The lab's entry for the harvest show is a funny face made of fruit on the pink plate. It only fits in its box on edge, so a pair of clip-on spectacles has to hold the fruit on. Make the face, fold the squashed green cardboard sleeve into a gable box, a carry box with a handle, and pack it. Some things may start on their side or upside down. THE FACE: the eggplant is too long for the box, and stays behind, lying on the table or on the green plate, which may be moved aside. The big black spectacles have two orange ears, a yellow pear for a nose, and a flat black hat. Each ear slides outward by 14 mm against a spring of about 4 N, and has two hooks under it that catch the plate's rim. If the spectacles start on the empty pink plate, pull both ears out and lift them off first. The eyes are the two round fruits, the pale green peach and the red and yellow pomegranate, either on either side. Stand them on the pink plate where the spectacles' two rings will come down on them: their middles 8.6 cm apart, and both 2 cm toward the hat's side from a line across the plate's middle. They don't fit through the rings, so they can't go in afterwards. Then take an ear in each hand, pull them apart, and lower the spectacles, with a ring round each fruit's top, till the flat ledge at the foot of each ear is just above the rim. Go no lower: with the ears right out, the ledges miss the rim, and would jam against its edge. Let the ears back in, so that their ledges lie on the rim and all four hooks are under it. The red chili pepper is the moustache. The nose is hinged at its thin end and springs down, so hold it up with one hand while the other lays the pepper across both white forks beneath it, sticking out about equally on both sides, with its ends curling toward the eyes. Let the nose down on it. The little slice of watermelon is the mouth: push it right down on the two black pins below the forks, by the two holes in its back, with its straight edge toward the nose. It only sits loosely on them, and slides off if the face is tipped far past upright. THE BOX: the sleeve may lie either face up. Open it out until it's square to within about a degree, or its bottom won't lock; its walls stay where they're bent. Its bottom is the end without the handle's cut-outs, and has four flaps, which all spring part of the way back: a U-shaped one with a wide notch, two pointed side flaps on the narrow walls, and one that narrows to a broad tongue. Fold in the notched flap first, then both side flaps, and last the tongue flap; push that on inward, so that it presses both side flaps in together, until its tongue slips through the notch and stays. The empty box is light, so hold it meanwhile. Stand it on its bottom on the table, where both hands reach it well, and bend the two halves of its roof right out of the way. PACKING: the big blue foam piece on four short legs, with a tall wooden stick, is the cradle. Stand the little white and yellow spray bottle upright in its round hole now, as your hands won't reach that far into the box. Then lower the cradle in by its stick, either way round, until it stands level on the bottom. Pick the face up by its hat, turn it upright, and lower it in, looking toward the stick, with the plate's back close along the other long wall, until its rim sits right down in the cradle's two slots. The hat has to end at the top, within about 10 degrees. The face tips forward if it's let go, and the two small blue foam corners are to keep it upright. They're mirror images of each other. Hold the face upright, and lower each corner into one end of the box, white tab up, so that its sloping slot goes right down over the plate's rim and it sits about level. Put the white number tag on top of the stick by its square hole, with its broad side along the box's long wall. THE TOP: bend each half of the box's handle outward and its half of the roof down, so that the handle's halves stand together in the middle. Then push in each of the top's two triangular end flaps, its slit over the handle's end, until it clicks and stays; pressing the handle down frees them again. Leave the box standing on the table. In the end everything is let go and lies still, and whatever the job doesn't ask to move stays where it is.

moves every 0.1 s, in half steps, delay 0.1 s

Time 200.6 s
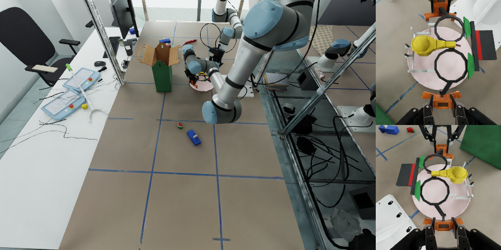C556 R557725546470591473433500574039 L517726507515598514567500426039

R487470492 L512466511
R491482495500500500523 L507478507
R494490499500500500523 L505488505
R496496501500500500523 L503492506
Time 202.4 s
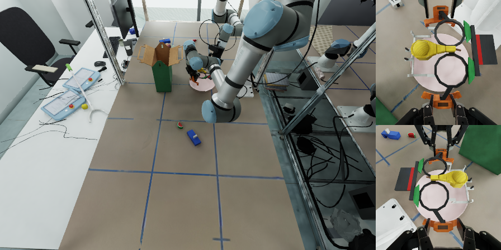C556 R556719545470591473433500574062 L519721509515598514567500425039

R514468510
R514470510
R511474509
R511478509
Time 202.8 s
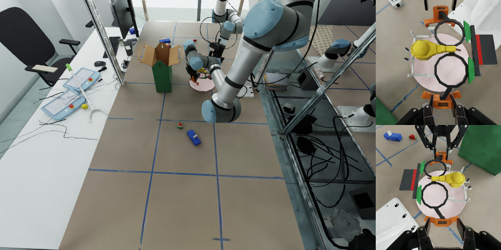C556 R557716546470591473433500574062 L519721509515598514567500425039

R511480507
R511482507
R509482507
R509484507
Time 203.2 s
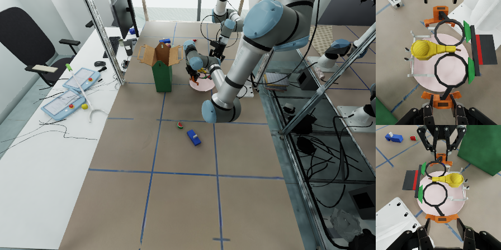C556 R558713546470591473433500574062 L519721509515598514567500425039

R509484505
R507486505
R507488505
R507490505
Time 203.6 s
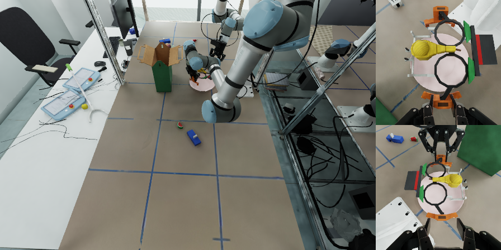C556 R558711547470591473433500574062 L519721509515598514567500425039

R506492503
R506492503
R506492503
R505494503
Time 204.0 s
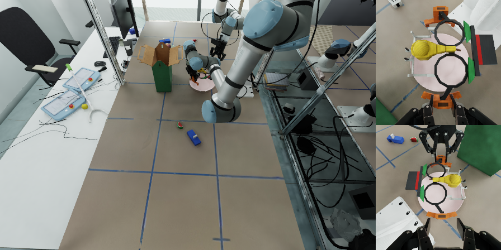C556 R559709547470591473433500574062 L519721509515598514567500425039

R505494503
R505494503
R505494503
R506494503
